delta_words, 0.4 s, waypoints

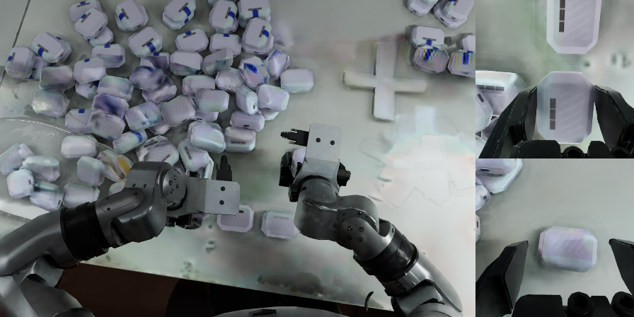R 121 686 203, 10 77 63, 99 1 -16, 67. L -62 695 124, 26 97 -3, -10 0 -99, 43. Camera 732, 0 96 29, 100 0 0

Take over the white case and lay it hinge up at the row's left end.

R down 11 away 2 cw 6 open 1 L down 10 near 1 tipaway 0 close 43
